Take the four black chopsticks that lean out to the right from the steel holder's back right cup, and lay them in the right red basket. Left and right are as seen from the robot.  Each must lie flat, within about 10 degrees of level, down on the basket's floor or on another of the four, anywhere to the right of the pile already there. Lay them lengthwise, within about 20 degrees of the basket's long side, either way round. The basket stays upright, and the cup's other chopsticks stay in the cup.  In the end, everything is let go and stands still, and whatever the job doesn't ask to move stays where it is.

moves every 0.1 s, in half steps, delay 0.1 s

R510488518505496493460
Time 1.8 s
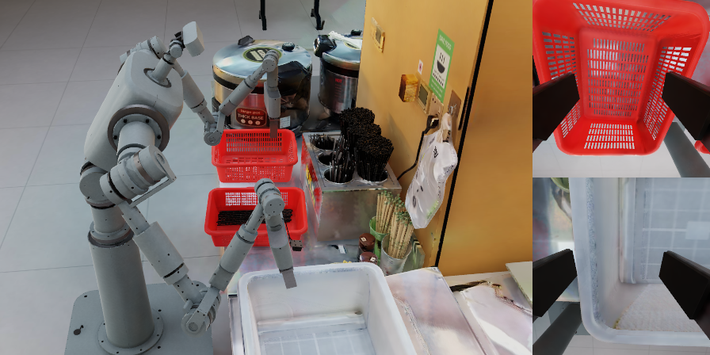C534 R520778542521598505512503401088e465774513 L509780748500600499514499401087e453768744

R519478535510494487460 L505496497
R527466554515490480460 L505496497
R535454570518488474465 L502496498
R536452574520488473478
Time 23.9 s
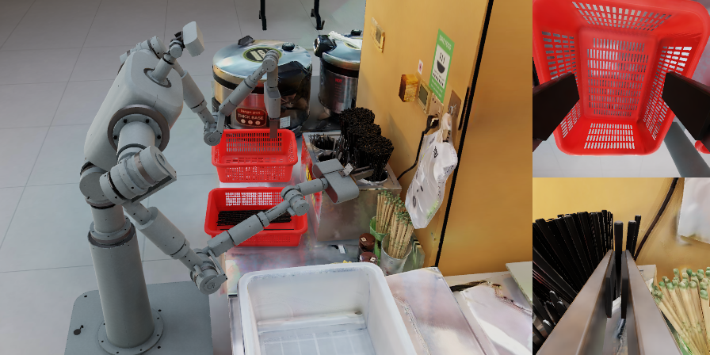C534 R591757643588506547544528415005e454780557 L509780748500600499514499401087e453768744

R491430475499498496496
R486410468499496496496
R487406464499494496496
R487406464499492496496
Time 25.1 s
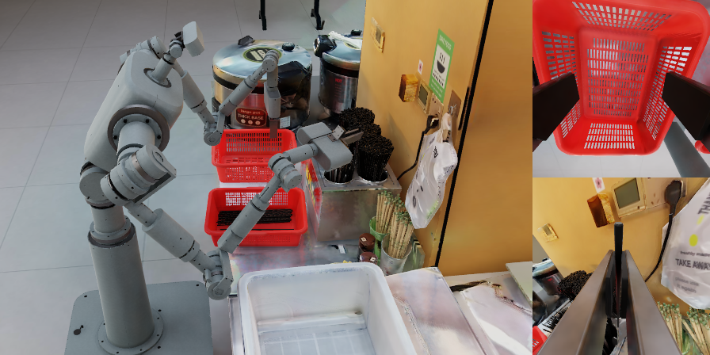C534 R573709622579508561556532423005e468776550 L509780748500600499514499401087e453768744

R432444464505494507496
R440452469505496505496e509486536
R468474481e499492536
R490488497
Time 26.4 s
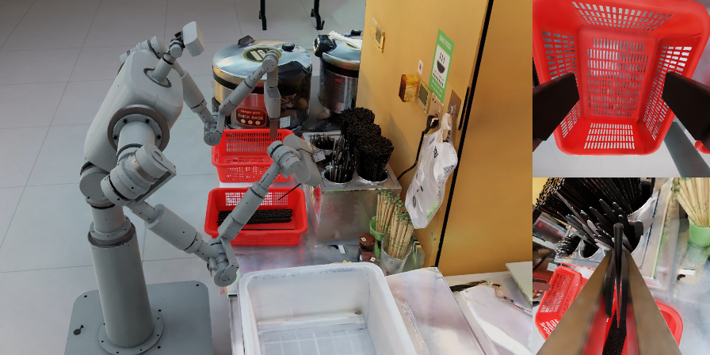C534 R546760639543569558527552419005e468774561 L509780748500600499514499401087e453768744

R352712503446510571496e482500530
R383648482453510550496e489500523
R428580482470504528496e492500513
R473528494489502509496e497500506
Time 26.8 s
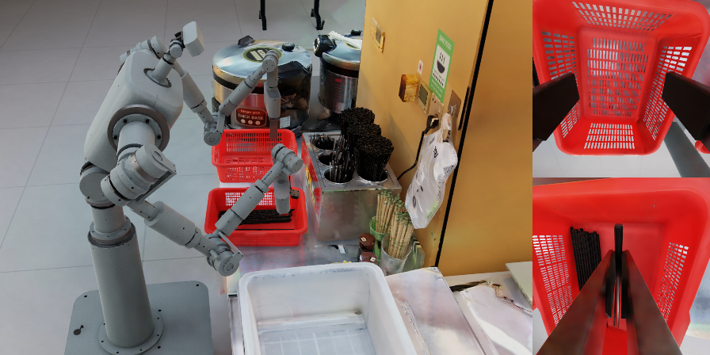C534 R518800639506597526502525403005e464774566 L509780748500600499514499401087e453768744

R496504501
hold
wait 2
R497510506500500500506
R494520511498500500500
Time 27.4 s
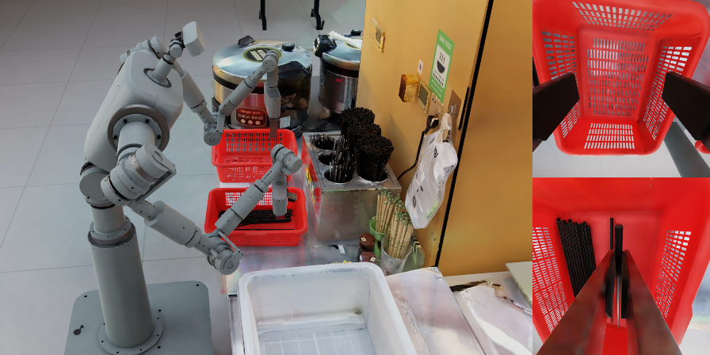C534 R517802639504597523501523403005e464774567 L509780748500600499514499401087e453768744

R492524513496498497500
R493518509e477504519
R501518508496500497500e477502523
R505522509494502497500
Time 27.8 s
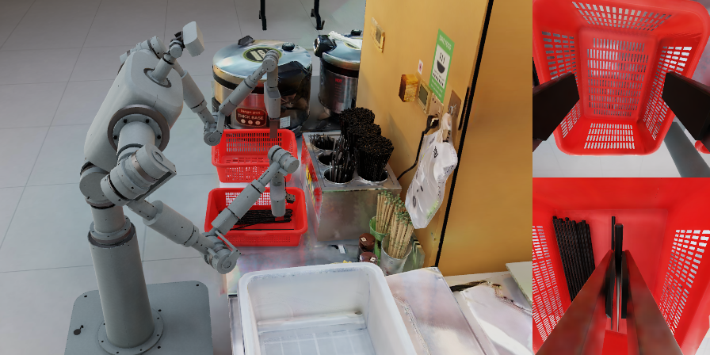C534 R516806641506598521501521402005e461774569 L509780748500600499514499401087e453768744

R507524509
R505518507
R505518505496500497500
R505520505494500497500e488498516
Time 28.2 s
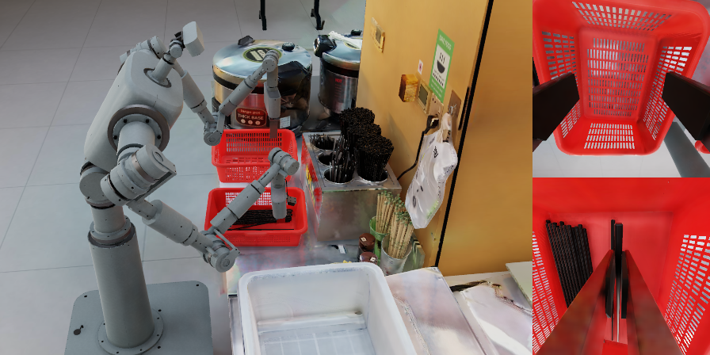C534 R517811642507598518500518402005e460774571 L509780748500600499514499401087e453768744

R505520505e485498518
R503518506496500497500
R503518505
R501514504
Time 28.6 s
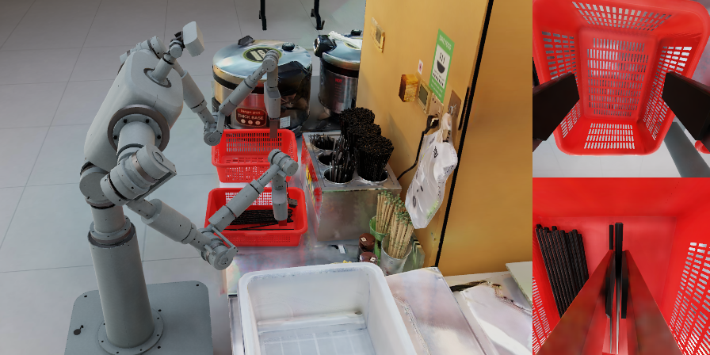C534 R519814643510598515501515401005e458774573 L509780748500600499514499401087e453768744

R502514502496500499500
R502512502
R501510504
R502510502498500498500e487500508
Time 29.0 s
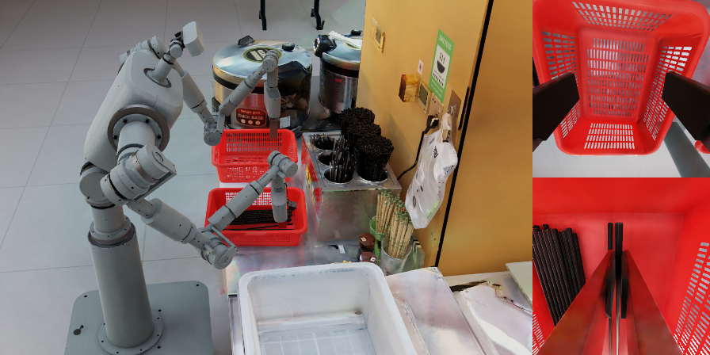C534 R519818644510599513501513401005e457774574 L509780748500600499514499401087e453768744

R502508502e486500510
R500508502
R502508500
R502508500498500498500
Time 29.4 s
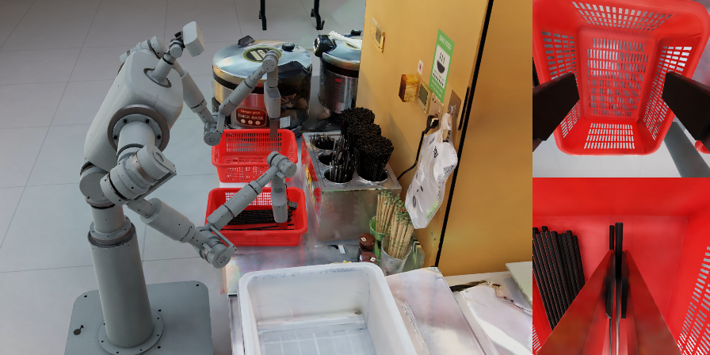C534 R519819644511599513501513401005e456774575 L509780748500600499514499401087e453768744

R500506502
R500506502
R500506500
R500504500498500500500
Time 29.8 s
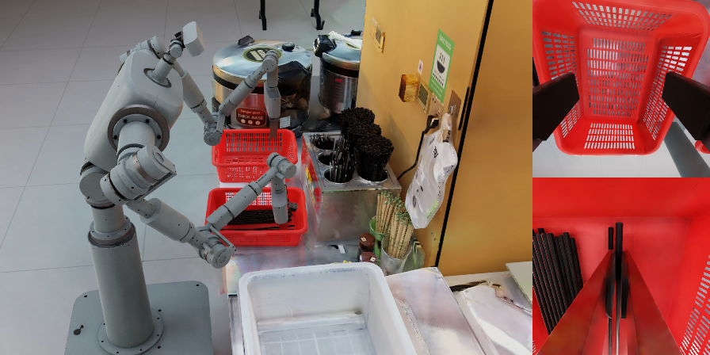C534 R520820644512599512501512401005e456774575 L509780748500600499514499401087e453768744

R500504500
R502504502
R502504502
R500504500498500498500e491500509
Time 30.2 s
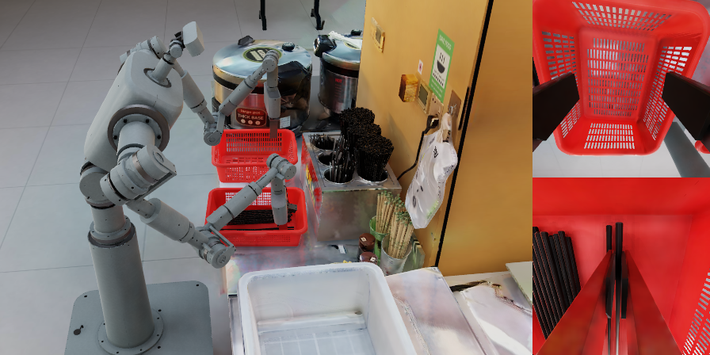C534 R520822644512599511501511401005e455774575 L509780748500600499514499401087e453768744

R500506500e489500509
R498506502
R500504502
R500504500
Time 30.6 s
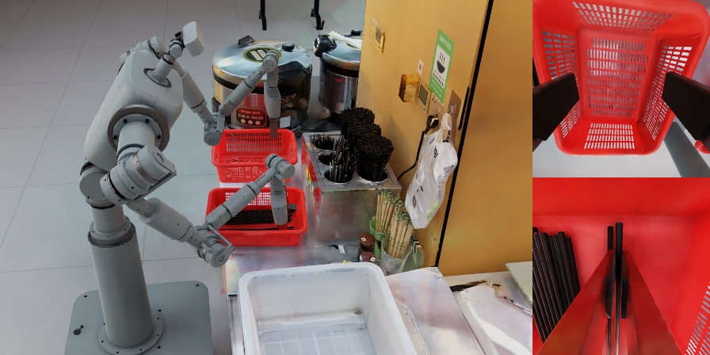C534 R520822645513599510501510401005e454774576 L509780748500600499514499401087e453768744

R500504500
hold
hold
hold
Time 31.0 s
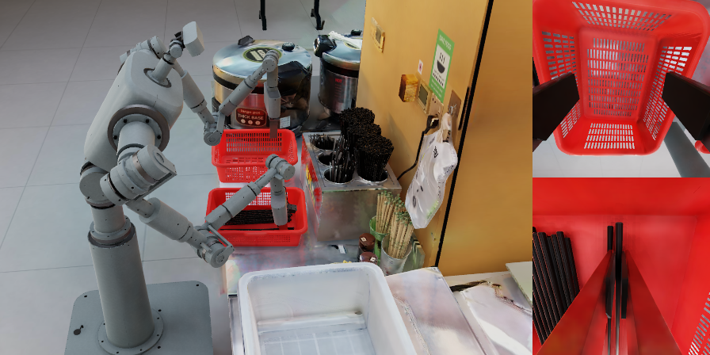C534 R520823645513599510501510401005e454774576 L509780748500600499514499401087e453768744

hold
R502500500498500500514
R500500500498500500513
hold
hold
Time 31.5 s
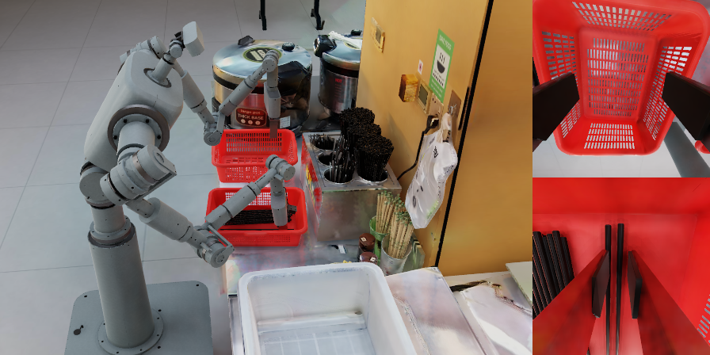C534 R520824645513599510501510400018e454774576 L509780748500600499514499401087e453768744

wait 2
R496476497502500498500
R491452495503500496500
R495454495508498483500
R498464498516496472500
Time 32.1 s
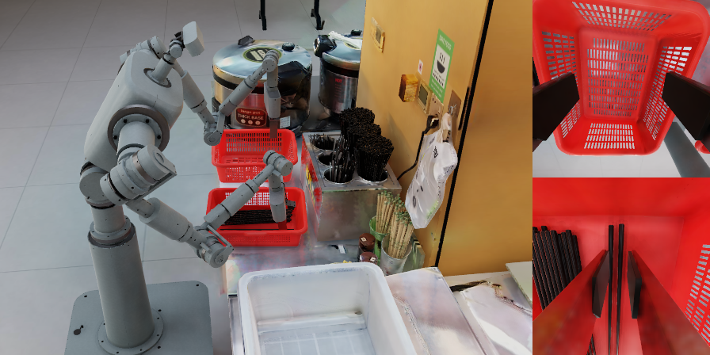C534 R519817645517598512502512401018e453775575 L509780748500600499514499401087e453768744

R495464491518496470500
R495456489516496470500
R498450486516496470500
R502446484519496468500
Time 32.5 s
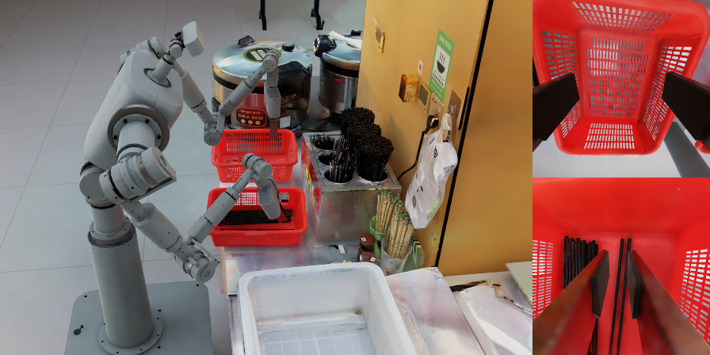C534 R519807644537589526509524403018e443782565 L509780748500600499514499401087e453768744

R511442479519498468500
R516438476516498470500
R528432474516496470500
R536430471516496470500
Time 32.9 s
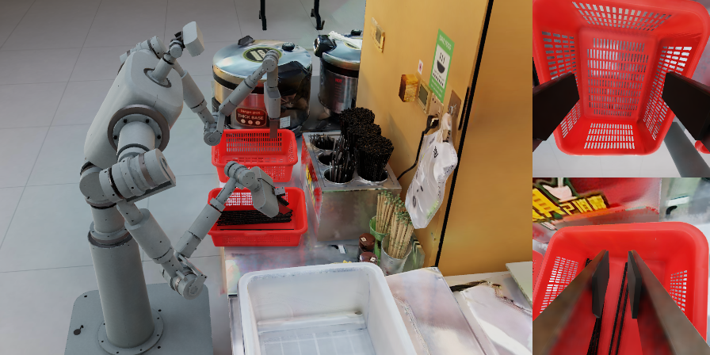C534 R522793640556573538518534408018e437786552 L509780748500600499514499401087e453768744

R549428467516496470500
R562426464516496470500
R570430463516498472500
R574432464514498474500
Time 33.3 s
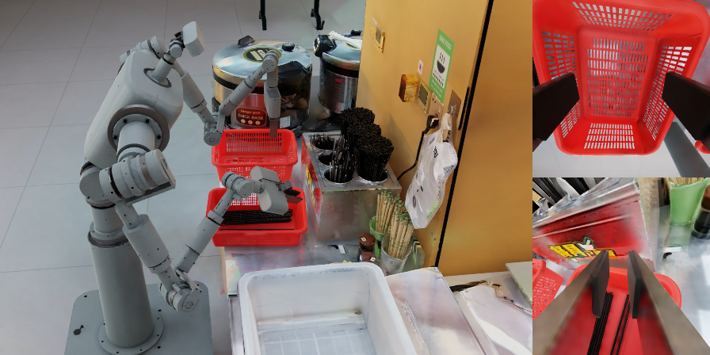C534 R533777634569553549530541414018e438787538 L509780748500600499514499401087e453768744

R577436466512498475500
R581434467514498476500e525492463
R581440469511498477500e526492471
R583440469511498479500
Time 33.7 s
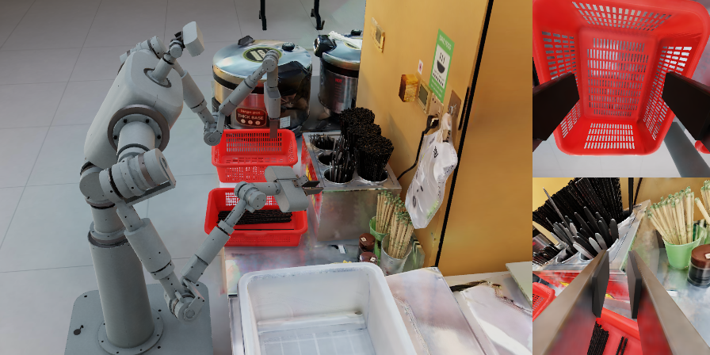C534 R549762628576533555540543419018e444785528 L509780748500600499514499401087e453768744

R566452475508500485500
R551466481506500489500
R527482492505498493500
R506498497e493502507
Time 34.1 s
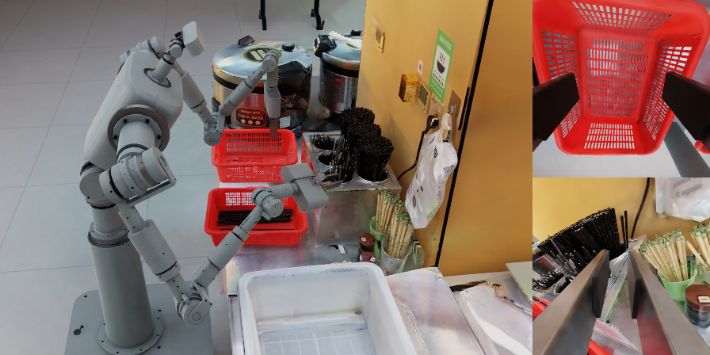C534 R563752623579521558545543422018e450783523 L509780748500600499514499401088e453768744

Re490504515
hold
hold
hold
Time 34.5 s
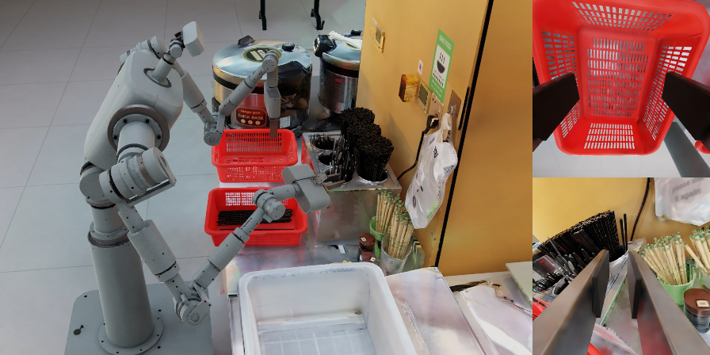C534 R563753623579520558546542422018e450783524 L509780748500600499514499401088e453768744

R520500503500504498500e503502519
R565502515503510492500e513502550
R606508535504516486500e524498586
R617518557501516482500e529494607
R600522579499512482500e527486611
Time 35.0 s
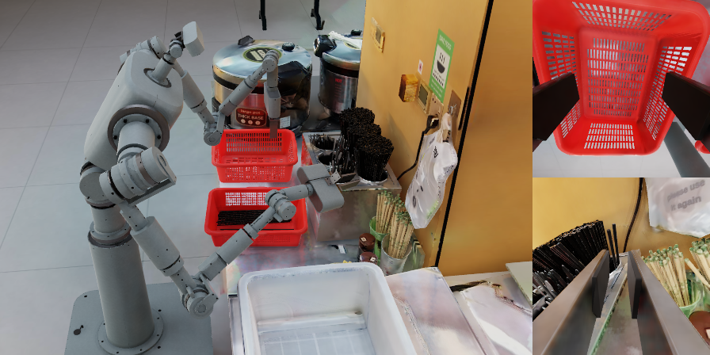C534 R579754627585513551542541419018e453783535 L509780748500600499514499401088e453768744

R569522582496506485500e521484598
R534514561497502490500e511488564
R510506528e502494527
R501502506
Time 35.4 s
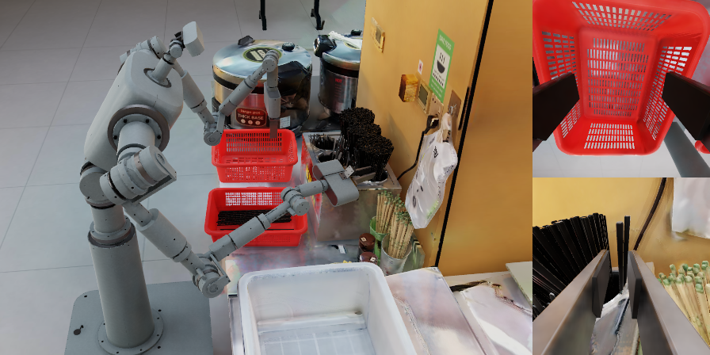C534 R592758641588505547543535417018e456781552 L509780748500600499514499401088e453768744

hold
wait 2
R504500501
R506502499496500499500
R508500499
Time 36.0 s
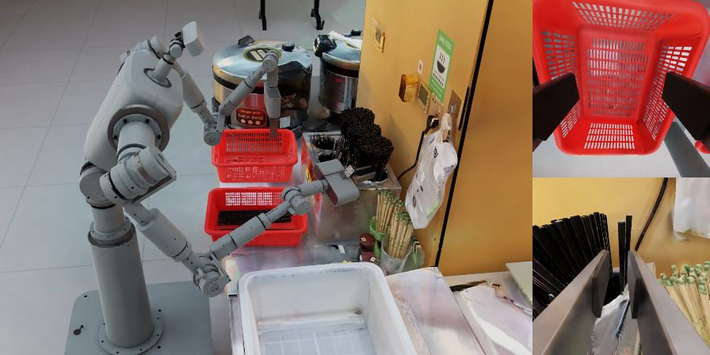C534 R592757642588505547543535416018e457781553 L509780748500600499514499401088e453768744

R508500499
R506500501498498500500
R504500501
R504500501e492500517
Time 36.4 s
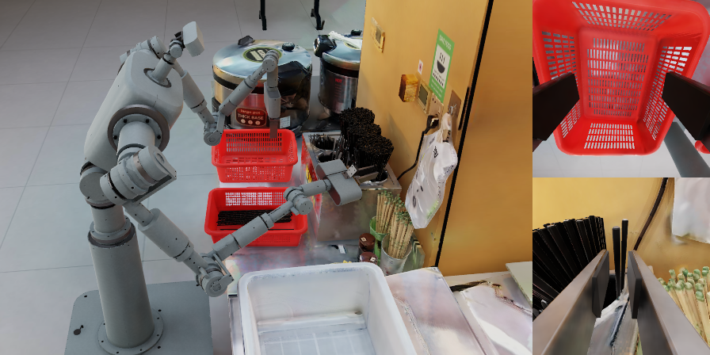C534 R594757641588505547543533416018e459780552 L509780748500600499514499401088e453768744

R504502503e487500522
R504502503
R504500503
R504500503
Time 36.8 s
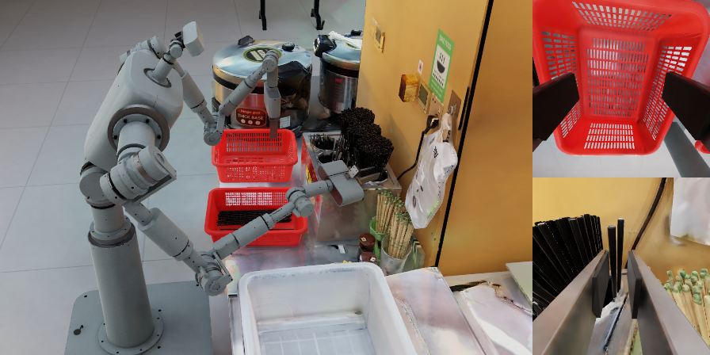C534 R595758641588506547543532416018e458780554 L509780748500600499514499401088e453768744

R504500503
R504500503
R504500503e494498515
R504500503e494498517
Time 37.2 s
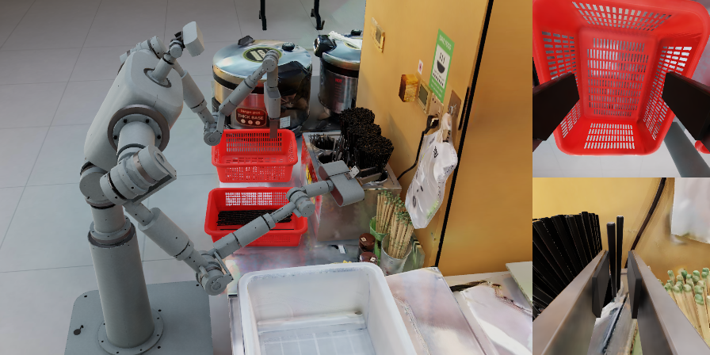C534 R596758641588506547543532416018e459779554 L509780748500600499514499401088e453768744

hold
R502502500500500500482
R502500500500500500482
R502500500500502500495
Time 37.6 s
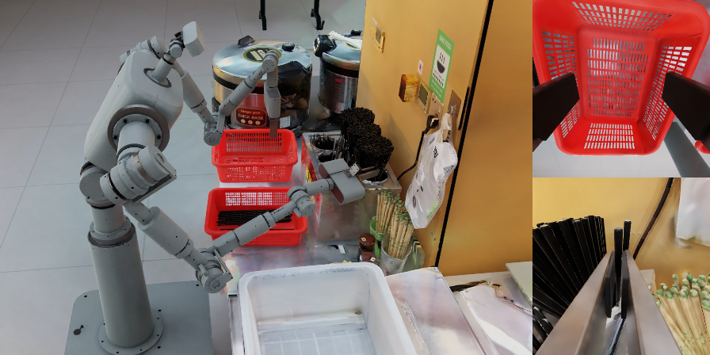C534 R596757642588505548544531416005e458779557 L509780748500600499514499401088e453768744

hold
hold
hold
hold
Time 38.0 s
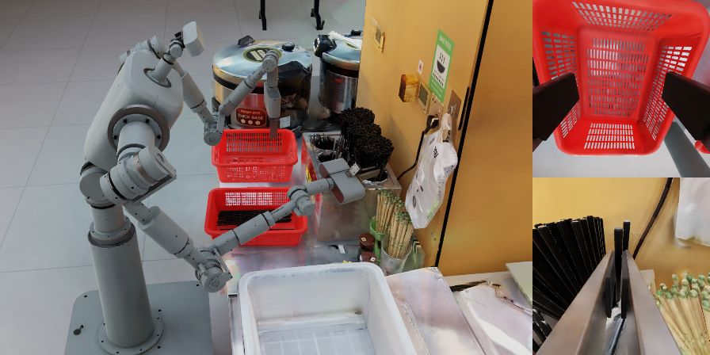C534 R596757642588505547543532416005e458779557 L509780748500600499514499401088e453768744

R499478492500498498496
R498458484
R496430471500496498496
R495408465501494496496
R495398461499494496496e529490478
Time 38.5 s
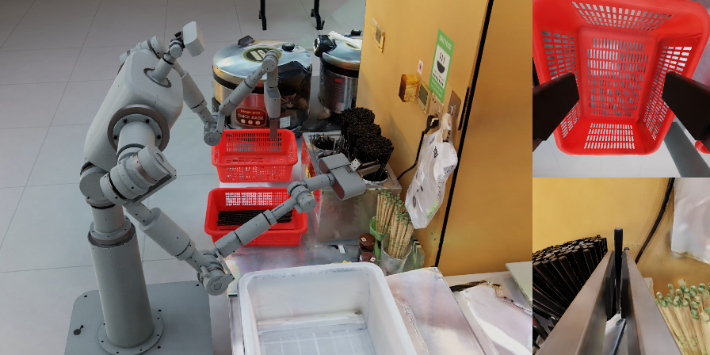C534 R595747639587505550546533417005e461779553 L509780748500600499514499401088e453768744

R495400461499492496496e531488484
R493396461501490494496
R495398461499490494496
R475408462500494498496
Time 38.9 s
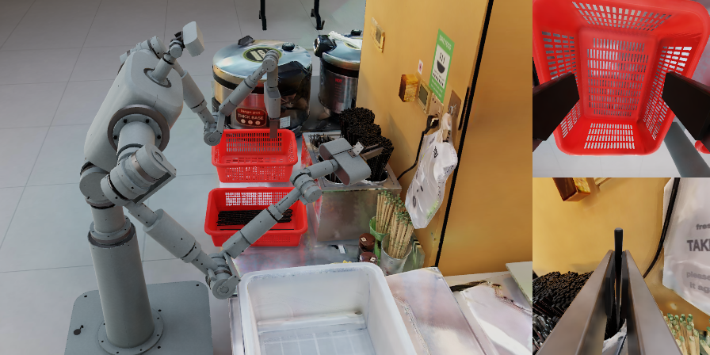C534 R594727631583503556552531420005e469776548 L509780748500600499514499401088e453768744

R453414463502496502496e501496522
R433426470504496503496e484502540
R423434475506496503496
R419440474503496505496
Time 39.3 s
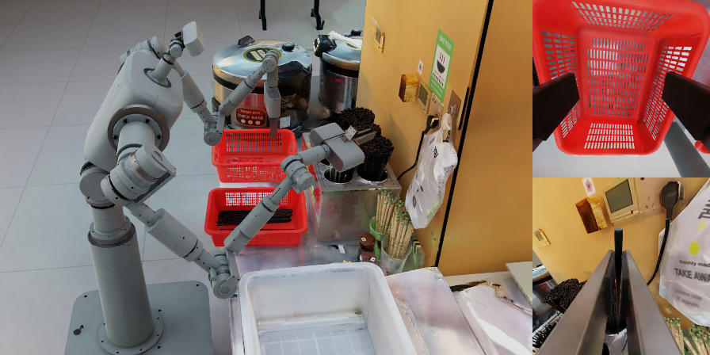C534 R583709623581503559555531423005e471774549 L509780748500600499514499401088e453768744

R417440474501496504496e493498537
R422444477502498502496e489496547
R430448480506498501496
R463470489
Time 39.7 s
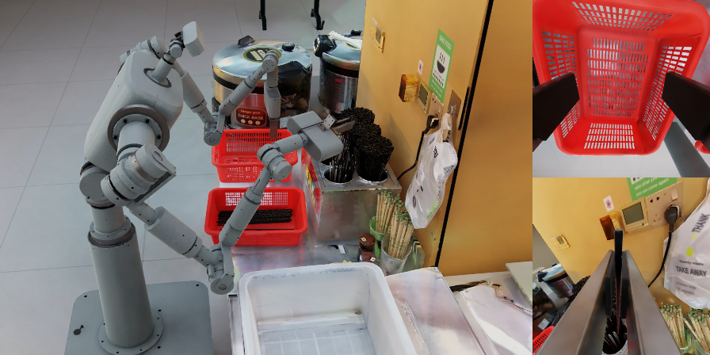C534 R565698619579505561556534425005e470774554 L509780748500600499514499401088e453768744

R493492495e498498512
Re498498512
hold
hold
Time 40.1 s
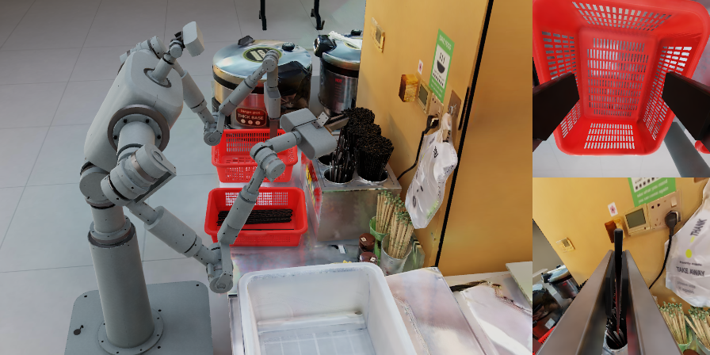C534 R562695618579504562557535426005e470773556 L509780748500600499514499401088e453768744

hold
R500526516497498510496e502498502
R494600558491490533496e499500506
R474690601485484563496e492504511
R439760617476486583496e488504514
